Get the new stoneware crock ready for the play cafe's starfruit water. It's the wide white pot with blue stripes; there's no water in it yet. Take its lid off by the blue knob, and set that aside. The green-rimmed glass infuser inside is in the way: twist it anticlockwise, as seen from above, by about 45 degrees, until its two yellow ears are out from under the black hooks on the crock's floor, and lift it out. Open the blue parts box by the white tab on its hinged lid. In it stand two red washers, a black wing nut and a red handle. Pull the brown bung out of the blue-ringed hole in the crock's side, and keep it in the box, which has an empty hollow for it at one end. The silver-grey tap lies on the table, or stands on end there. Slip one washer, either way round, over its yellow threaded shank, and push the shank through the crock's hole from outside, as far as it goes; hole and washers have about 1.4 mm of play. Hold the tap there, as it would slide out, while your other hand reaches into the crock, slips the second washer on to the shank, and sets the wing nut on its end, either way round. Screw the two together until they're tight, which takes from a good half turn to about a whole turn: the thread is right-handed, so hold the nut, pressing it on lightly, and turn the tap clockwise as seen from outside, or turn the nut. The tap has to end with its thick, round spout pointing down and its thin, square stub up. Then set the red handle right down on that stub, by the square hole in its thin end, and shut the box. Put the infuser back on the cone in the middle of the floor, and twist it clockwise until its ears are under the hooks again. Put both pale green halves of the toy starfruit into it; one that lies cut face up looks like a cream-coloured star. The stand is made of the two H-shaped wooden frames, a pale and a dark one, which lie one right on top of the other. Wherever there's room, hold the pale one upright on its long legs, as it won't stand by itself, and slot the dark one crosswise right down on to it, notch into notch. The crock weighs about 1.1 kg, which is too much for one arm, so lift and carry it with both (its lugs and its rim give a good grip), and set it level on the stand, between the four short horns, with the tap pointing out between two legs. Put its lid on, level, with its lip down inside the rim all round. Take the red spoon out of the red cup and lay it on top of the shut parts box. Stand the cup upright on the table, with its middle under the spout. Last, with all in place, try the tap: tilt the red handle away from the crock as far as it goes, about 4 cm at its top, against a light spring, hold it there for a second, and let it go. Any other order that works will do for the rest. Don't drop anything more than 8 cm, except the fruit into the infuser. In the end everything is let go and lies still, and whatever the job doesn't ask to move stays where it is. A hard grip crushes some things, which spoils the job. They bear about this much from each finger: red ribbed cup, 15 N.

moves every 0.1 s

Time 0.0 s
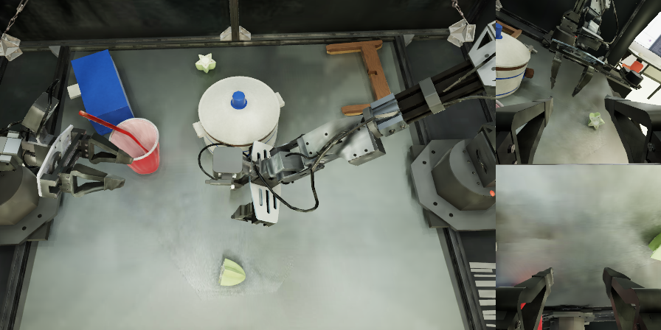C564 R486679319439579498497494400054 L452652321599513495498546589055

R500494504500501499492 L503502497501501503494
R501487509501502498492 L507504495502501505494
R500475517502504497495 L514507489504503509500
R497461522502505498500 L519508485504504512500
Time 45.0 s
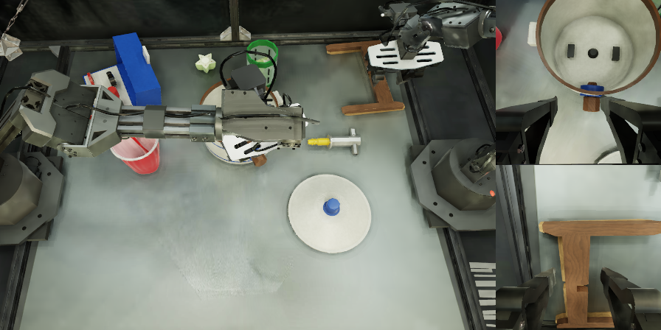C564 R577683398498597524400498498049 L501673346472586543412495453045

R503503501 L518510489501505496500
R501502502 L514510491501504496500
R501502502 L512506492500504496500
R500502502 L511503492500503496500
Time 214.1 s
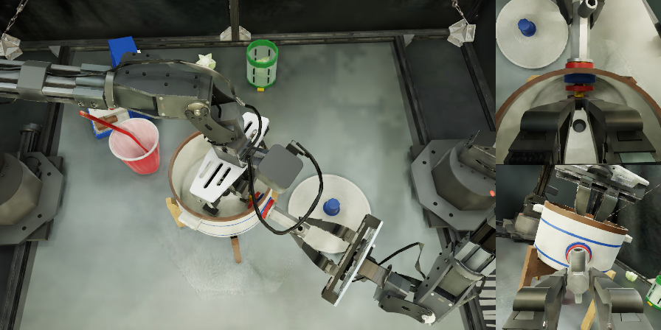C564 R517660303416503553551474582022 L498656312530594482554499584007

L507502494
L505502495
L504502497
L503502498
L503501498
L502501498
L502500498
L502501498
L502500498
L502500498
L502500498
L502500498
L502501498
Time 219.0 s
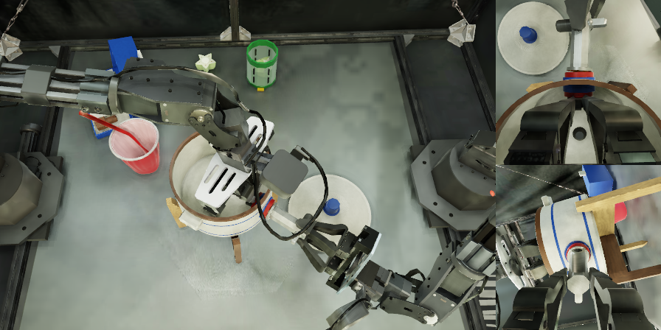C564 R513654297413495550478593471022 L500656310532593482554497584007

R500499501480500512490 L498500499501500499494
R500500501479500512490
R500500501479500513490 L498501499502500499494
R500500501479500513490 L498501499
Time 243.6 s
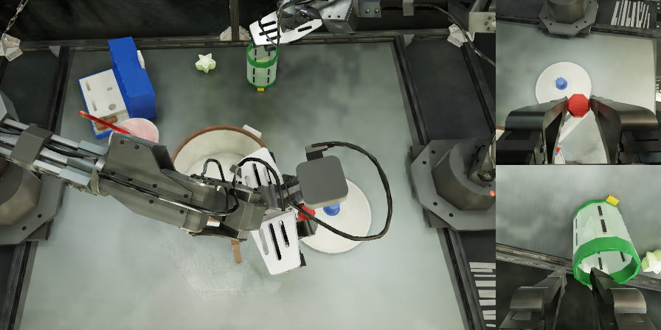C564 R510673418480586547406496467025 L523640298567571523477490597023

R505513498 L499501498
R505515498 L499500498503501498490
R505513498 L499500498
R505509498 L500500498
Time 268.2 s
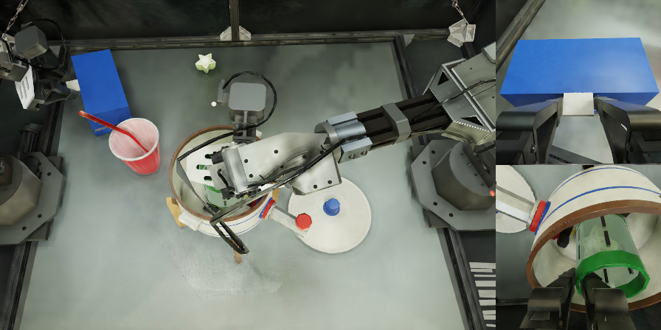C564 R496645325503588548401497513004 L406681387567568530464495593032

R499500497501509500497 L501502501498497497500
R499500498500507500497 L500502501498497498500
R499500498500504501497 L500502501498497498500
L501501501498498498500
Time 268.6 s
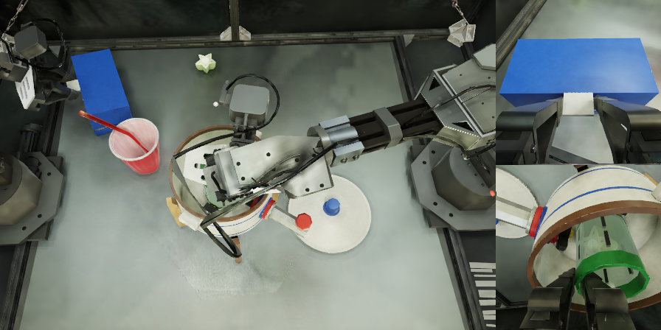C564 R497645325507588548402497520004 L406681387568567530462497593032

R498500499 L500501500
hold
R498500499
R498500499
R498500499
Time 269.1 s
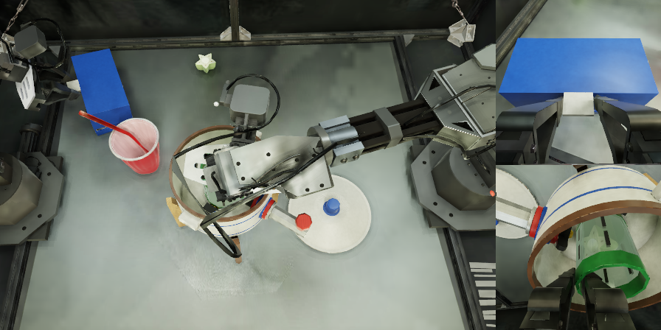C564 R497645325507588548402497520004 L406681387568567530461498592032

hold
R499500500501500500519 L500500500500500500518
R499500500501500500519 L500500500500500500518
R499499501500500500514 L500500499500500500510
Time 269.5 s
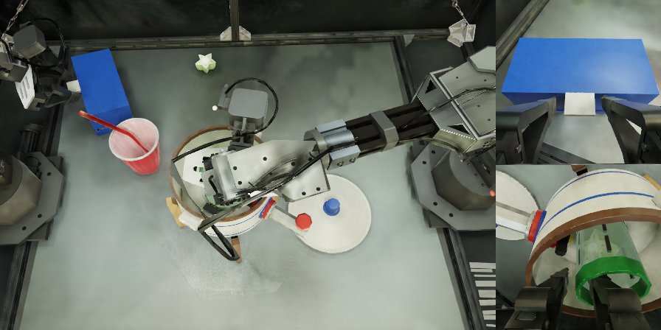C564 R497646324508588548402498520020 L406681387568567531461498592049

R499495501 L501501499
R500496501
R500497501
R500497501
R500492502 L501495499
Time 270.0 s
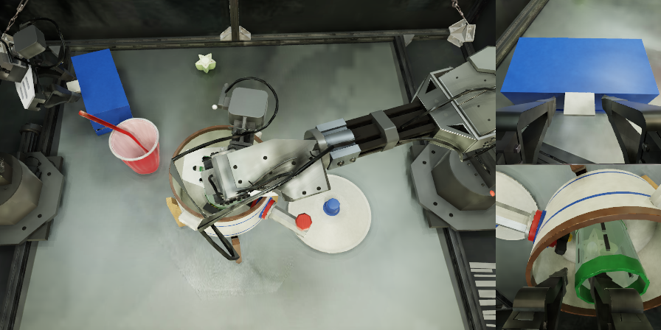C564 R497645324507588548402497521022 L406681387568567531460498592049

R500488501 L501489499
R500482500 L501481500
R500478500 L500475502
R506478500501498499500 L502475504502505502500
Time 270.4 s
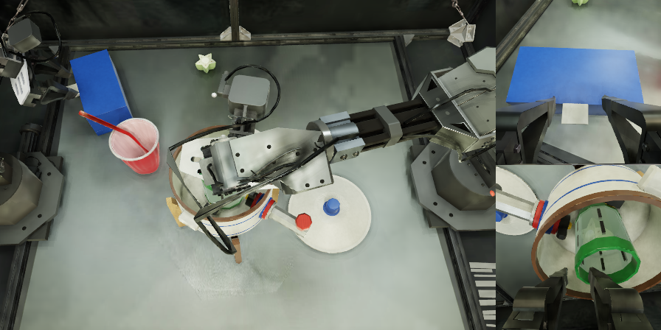C564 R497639324507588548402497521022 L406676386568567530460500592049

R512479499501496498500 L505479504501508503500
R523479499500491497524 L509487503500511504500
R533477500499488497524 L512492504500514505500
R532482501499490498514 L510495504501512505500
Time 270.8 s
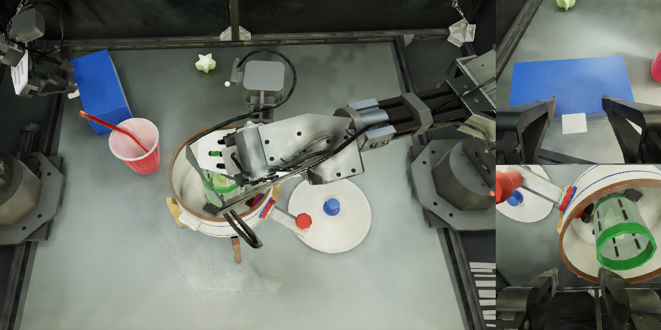C564 R504632325506587548401500511044 L409672386569570520472500596049

R533485501499489499500 L511496504501512504500
R537486501499488498500 L511497505500513505500
R540485501499486498500 L513497505500514505500
R528491501499490498500 L509497504501510504500
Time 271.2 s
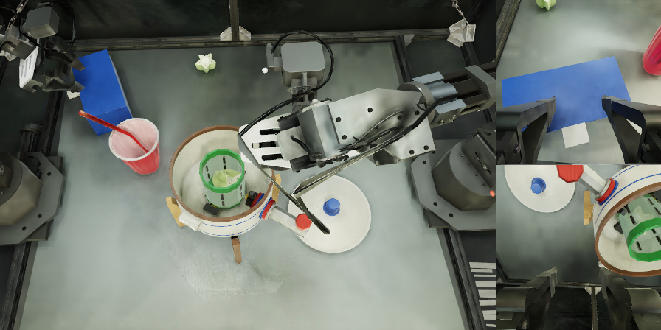C564 R515626325500588548400501497046 L413673386567574508487501599049

R528494502499490499500 L510496504502510504500
R534495503499488500500 L512496505502512505500
R536493501498487501500 L515496505502514505500
R534506500498484501500 L518496504502517506500
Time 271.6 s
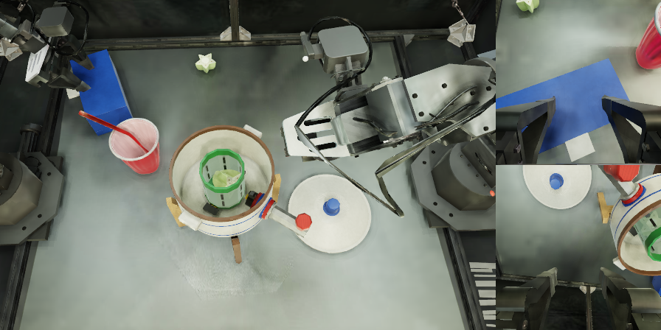C564 R525623326492589545401499484046 L417673386563577498502501600049

R531520500499482500500 L520496504503519508500
R521534498499483499500 L520496504504518508500
R513543497499486499500 L519496504504516507500
R508547497500488498500 L517495505504514506500
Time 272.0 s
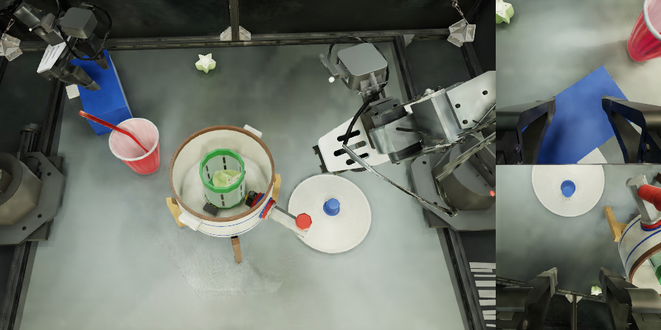C564 R531632326482589541406497466046 L422673386555583487522501597049

R506547497500488498500 L517495505504514506500
R506548497500489498500 L517495505504514506500
R506548497499489498500 L518495505505514506500
R505535498499493497500 L513495505504509503500
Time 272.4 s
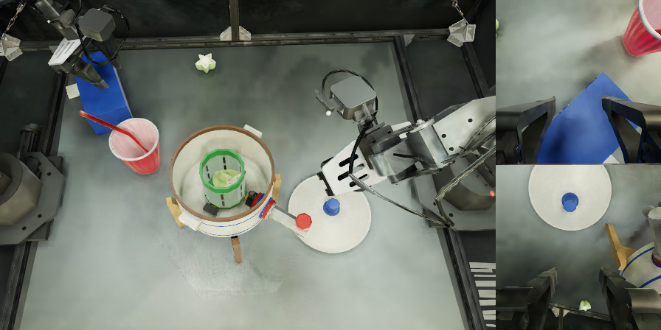C564 R532646324477590537411496455046 L427674386546587480538501593049

R505534498499493497500 L516497507504509504500
R507540499499493497500 L520499512504510505500
R507547499498492497500 L526499512505513506500
R506535500499494497500 L519497510504509504500
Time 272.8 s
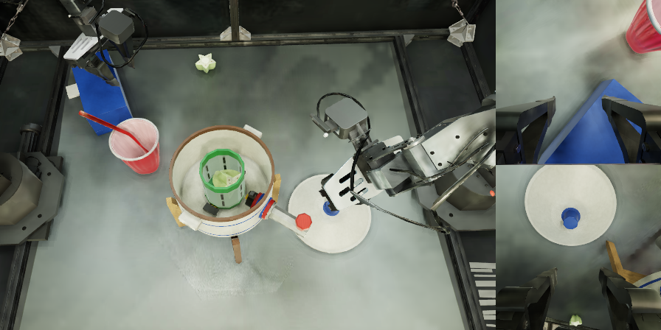C564 R533658323475591533415496447046 L433675388537590476549503587049

R506535501499495497500 L523500513505509505500
R507540502499495496500 L530502518506510506500
R507543503498495496500 L535503519506512506500
R506536504499496496500 L538503519507512506500
